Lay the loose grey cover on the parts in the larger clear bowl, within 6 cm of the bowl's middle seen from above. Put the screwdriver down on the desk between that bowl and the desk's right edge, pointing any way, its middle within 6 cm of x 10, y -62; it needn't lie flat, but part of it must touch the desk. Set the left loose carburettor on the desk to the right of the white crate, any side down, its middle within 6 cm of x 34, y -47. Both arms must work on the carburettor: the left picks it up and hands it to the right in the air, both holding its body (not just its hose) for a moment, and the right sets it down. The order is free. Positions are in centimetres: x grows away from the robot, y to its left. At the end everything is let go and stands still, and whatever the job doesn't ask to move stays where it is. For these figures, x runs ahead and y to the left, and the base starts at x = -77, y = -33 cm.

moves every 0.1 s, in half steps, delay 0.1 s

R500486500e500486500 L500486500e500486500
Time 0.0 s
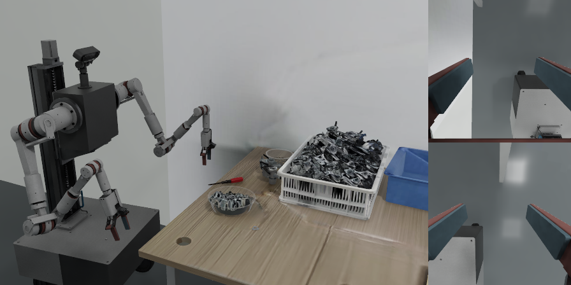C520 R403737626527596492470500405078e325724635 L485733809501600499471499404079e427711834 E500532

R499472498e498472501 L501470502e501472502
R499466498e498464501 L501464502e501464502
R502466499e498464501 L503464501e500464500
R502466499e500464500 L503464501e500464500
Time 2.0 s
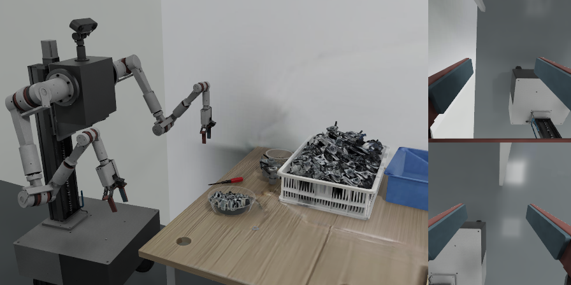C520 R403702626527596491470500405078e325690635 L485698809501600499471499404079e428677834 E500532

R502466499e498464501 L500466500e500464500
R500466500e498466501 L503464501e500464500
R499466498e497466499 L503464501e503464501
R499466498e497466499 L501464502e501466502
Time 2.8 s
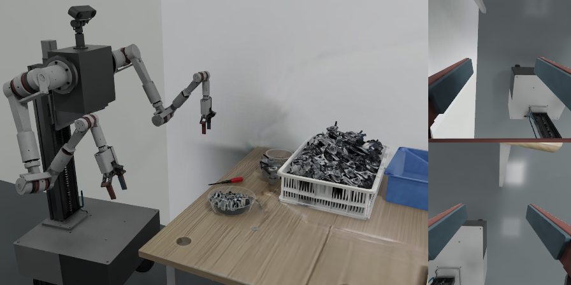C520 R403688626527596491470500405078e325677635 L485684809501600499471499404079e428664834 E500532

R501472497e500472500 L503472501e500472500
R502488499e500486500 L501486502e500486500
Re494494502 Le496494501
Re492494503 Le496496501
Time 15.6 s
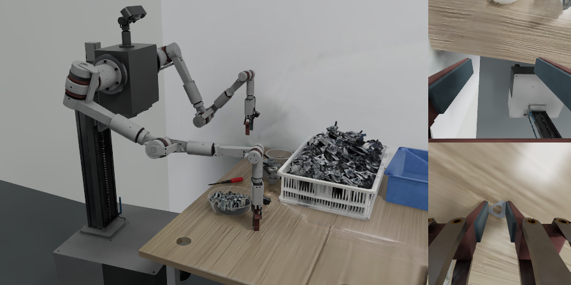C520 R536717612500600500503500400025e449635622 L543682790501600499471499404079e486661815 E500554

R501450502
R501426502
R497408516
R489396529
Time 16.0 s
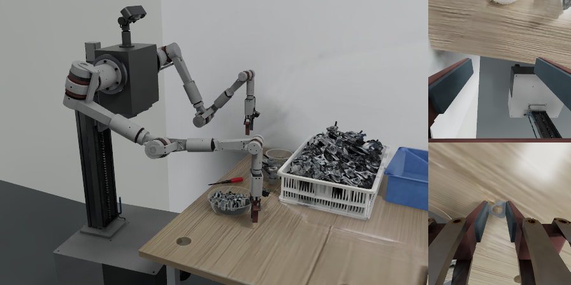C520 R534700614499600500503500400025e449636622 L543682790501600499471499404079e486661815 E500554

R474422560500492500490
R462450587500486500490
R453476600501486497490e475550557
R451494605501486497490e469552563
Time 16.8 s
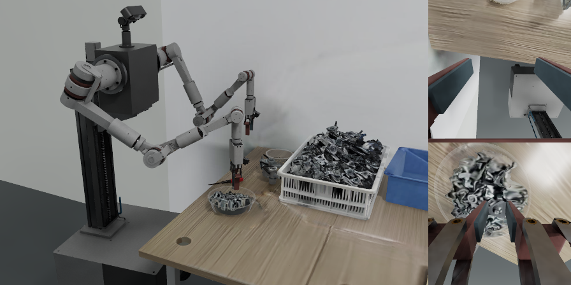C520 R517692651500600500521500402025e440650638 L543682790501600499471499404079e486661815 E500554

R484544528
R496542508
R498532501
R498518501
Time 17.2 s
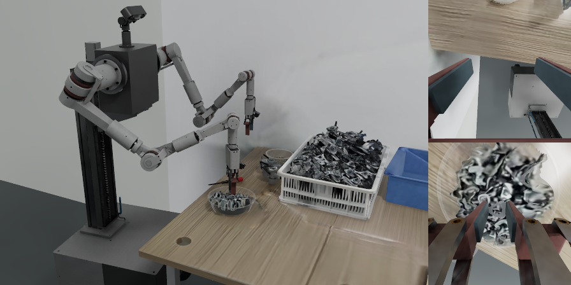C520 R515700654500600500522500402025e436654641 L543682790501600499471499404079e486661815 E500554

R500508500
Re501498489
Re503498491
hold
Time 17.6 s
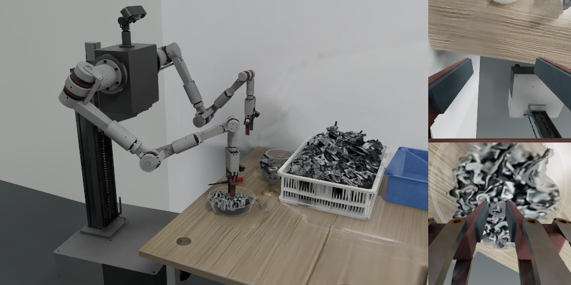C520 R515702654500600500522500402025e436654640 L543682790501600499471499404079e486661815 E500554

hold
hold
R501500502500500500514
R501500502500500500514
R500500500500500500512
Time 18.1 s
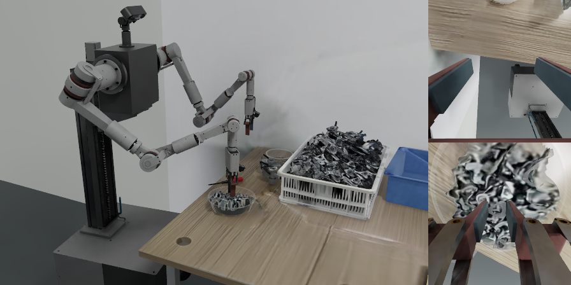C520 R515702654500600500522500402034e436654640 L543682790501600499471499404079e486661815 E500554

hold
hold
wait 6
R500486500
R500472500
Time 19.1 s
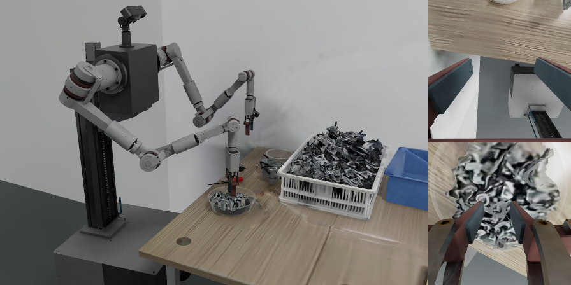C520 R515701654499600500522500402037e437653641 L543682790501600499471499404079e486661815 E500554

R503450520500500500515
R504432539500498500515
R512456580502492499510
R515486615502490499500
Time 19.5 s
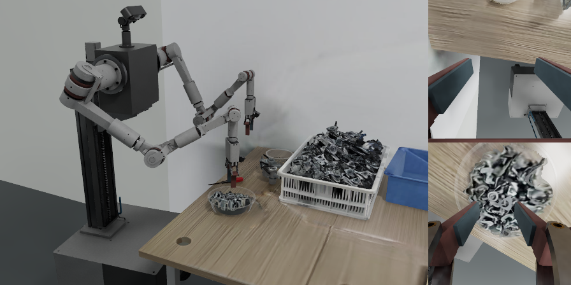C520 R516690663500600500524500403051e440649645 L543682789501600499471499404079e486661815 E500554

R513500626500490500500
R513502626500490500500e519470557
R513502626500490500500e520466554
R514502624499488498500
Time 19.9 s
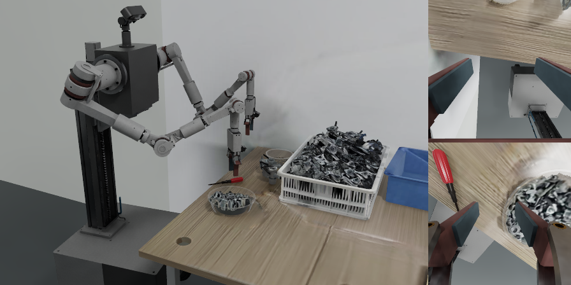C520 R519692694500600500532500405051e445642660 L543682789501600499471499404079e486661815 E500554

R512508623500488500500
R510512617500490500500
R507530582500494500500
R506550538
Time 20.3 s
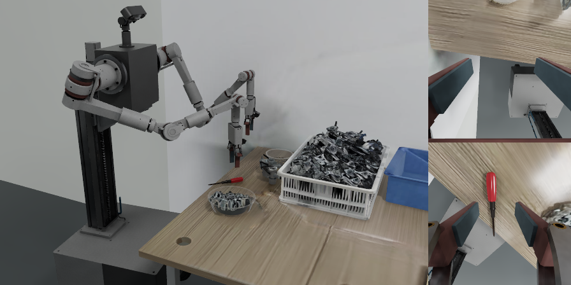C520 R521697716500600501537501407051e450634666 L543682790501600499471499404079e486661815 E500554

R503542514
R503528495
R499514498
R500502500
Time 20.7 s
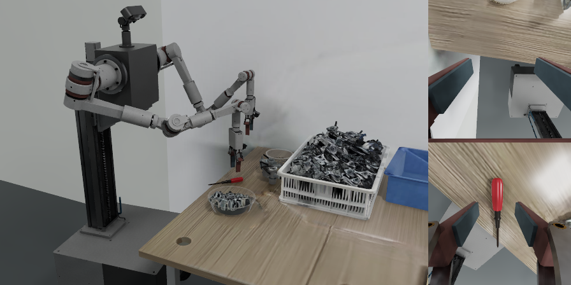C520 R522702717500600500538500407051e452632665 L543682790501600499471499404079e486661815 E500554

hold
hold
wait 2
R500510500500498500495
R499520498500498500495
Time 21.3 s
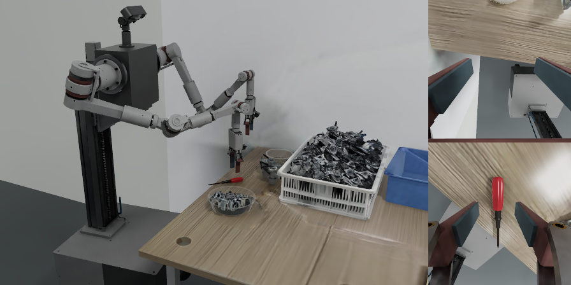C520 R522703717500600500538500408049e451633665 L543682790501600499471499404079e486661815 E500554

R499538496
R499554498
R497550499
R499540496
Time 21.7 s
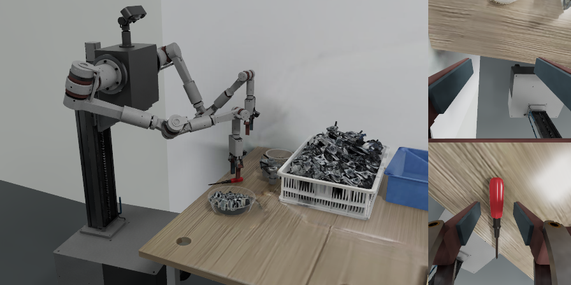C520 R522712717500600500538500408047e451634665 L543682790501600499471499404079e486661815 E500554

R499528498
R501520496
R499510498498500501460
R500502500498500501460
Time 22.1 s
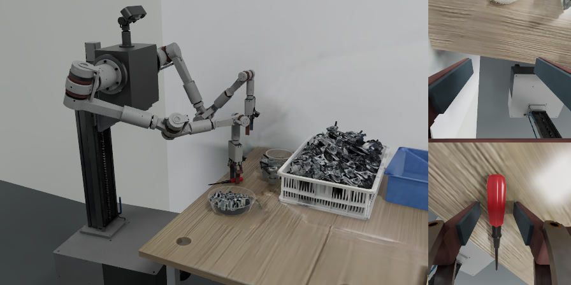C520 R521717717499600500538501408034e451633664 L543682790501600499471499404079e486661815 E500554

R503500497497500499466
R503500495497500499481
R500500500500500500480
R500498500500500500480
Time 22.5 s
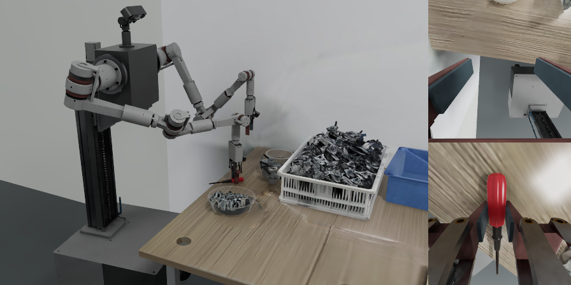C520 R522717716500600499538499408021e453632663 L543682790501600499471499404079e486661815 E500554

R498498501500500500480
hold
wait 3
R500488500
R500476500
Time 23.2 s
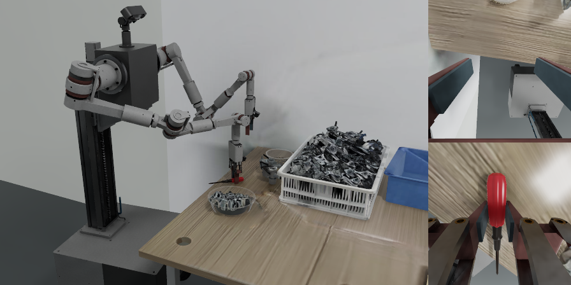C520 R521716716500600499538499408021e453632663 L543682790501600499471499404079e486661815 E500554

R502448499
R502424499e506490498
R504406482e506492485
R500396468
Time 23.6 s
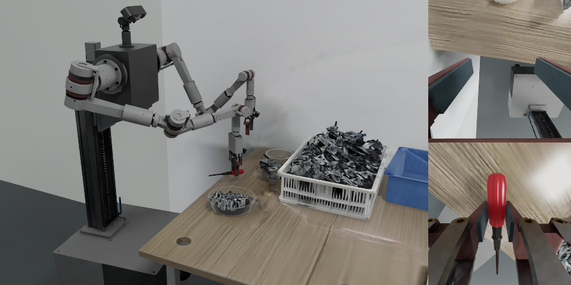C520 R521701715499600499538499408021e454631659 L543682790501600499471499404079e486661815 E500554

R502424430502516499490
R504452398502530499490
R501480384500530500490
R500498380500528500490e474540435
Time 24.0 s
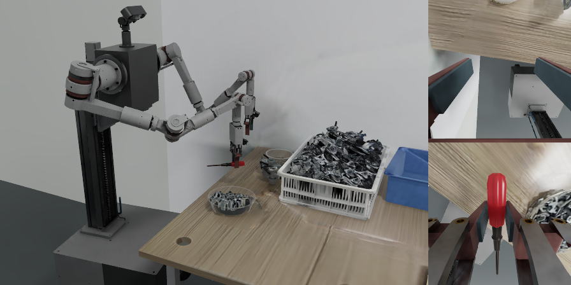C520 R521689692500600499519499402021e453634644 L543682790501600499471499404079e486661815 E500554

R497502379500526500490e470542442
R495502384502526499490
R498502380500528500490
R497502379500528500490
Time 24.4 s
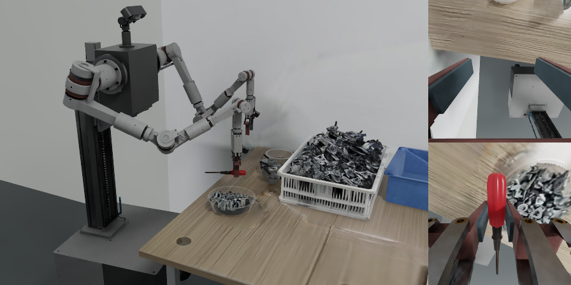C520 R521689670500600500502500400021e449639632 L543682790501600499471499404079e486661815 E500554

R497500379500526500490e472520448
R497500379500526500490e473518456
R497500383502528499490
R496500379500528500490
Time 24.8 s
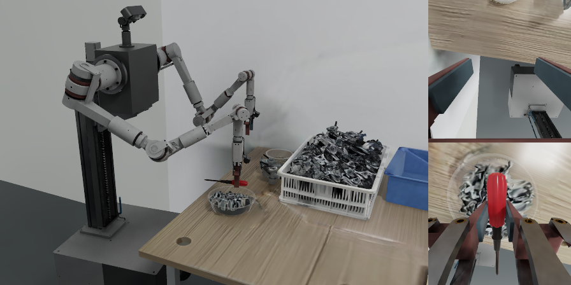C520 R520689641500600500479500402021e443642618 L543682790501600499471499404079e486661815 E500554

R496500379500528500490
R496502379500528500490
R496514381500530500490e481504468
R497528385500532500490e482506477
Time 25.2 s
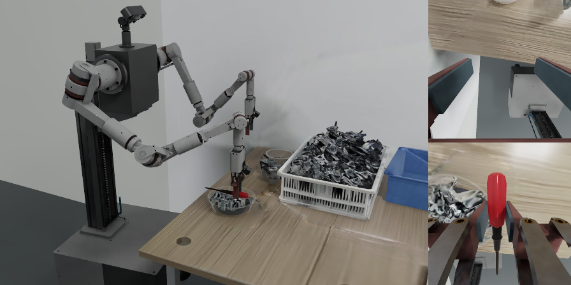C520 R519691615500600500457500410021e438643608 L543682790501600499471499404079e486661815 E500554

R496564425503518501490
R496590457
R494586483501500502481
R495574497499500503480
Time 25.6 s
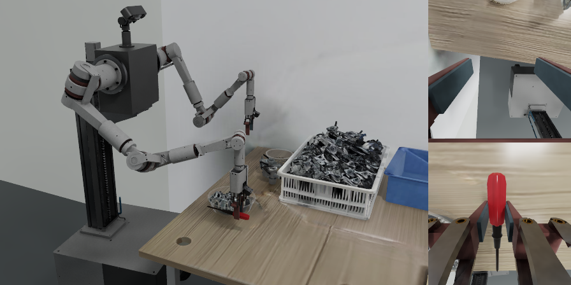C520 R519706606500600501452501412021e435646606 L543682790501600499471499404079e486661815 E500554

R496554501498500501480
R496536501
R498528501
R500520500e499508515
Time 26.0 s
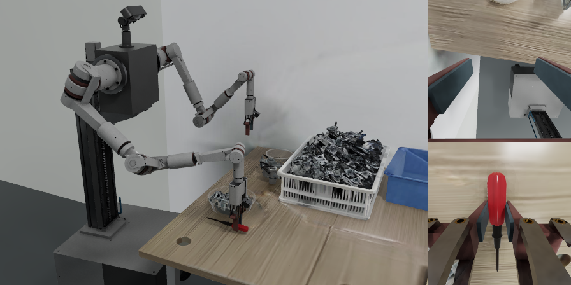C520 R519716605500600499452500412021e433649608 L543682790501600499471499404079e486661815 E500554

R500510500e501506515
R499502504
hold
hold
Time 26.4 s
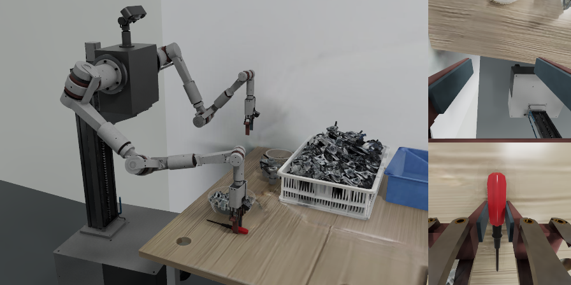C520 R519717606500600500452500412021e433649610 L543682790501600499471499404079e486661815 E500554

R500500500500500500524
R500500500500500500524
R501500502500500500520
R500500500500500500505
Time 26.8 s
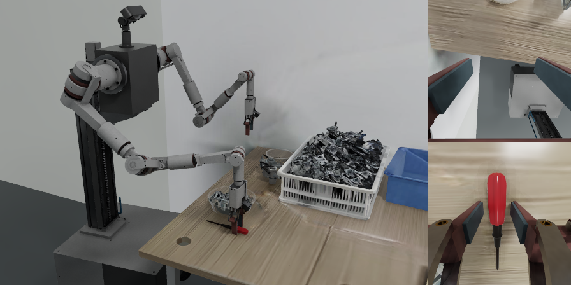C520 R519717606500600500452500412043e433649610 L543682790501600499471499404079e486661815 E500554

hold
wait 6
R500488500 L501500496
R500476500 L502500493
R503448501 L503502489499498498500
